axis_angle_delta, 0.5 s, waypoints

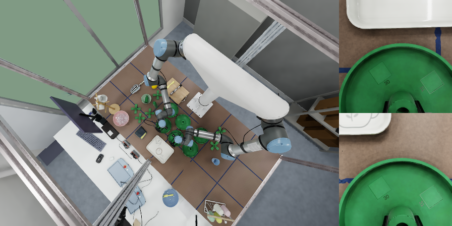R 536 -169 28, 0 0 -100, -1 -100 0, 44. L 545 62 36, 1 0 -100, -1 -100 0, 44. Camera 554 -51 1503, -13 -12 -98, -67 74 0

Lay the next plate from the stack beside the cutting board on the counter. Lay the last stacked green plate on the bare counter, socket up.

right position: 0.0 0.1 -0.1; rotation: 0.53 -0.75 0.40 0.2; gripper: 0.4
left position: 0.0 -0.3 -0.7; rotation: -0.60 0.06 -0.79 0.1; gripper: 0.4
